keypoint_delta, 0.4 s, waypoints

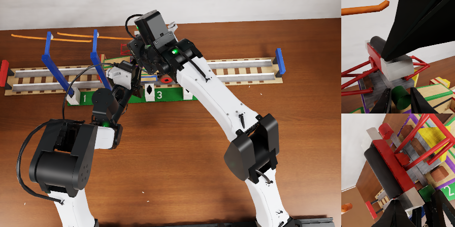R -98 688 469, -47 71 53, 49 71 -51, 0. L -101 735 458, 41 -3 91, 91 0 -41, 20. Camera 899, 0 93 37, 100 0 0

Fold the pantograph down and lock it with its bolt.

R503536500508514490509512488 L499500499501500498514500495
